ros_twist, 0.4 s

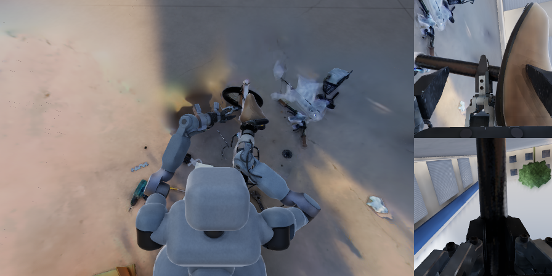R 633 -223 554, 98 -21 2, 21 97 10, 17. L 621 -147 579, 43 -87 -23, -6 -28 96, 82. Camera -134 27 1565, 51 0 -86, 0 -100 1

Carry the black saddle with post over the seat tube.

right_twist: {linear: {x: 0.004, y: -0.011, z: -0.020}, angular: {x: 0.01, y: 0.02, z: 0.00}}
right_gripper: {position: 0.000}
left_twist: {linear: {x: -0.001, y: -0.001, z: -0.001}, angular: {x: 0.00, y: 0.00, z: 0.00}}
left_gripper: {position: 0.082}
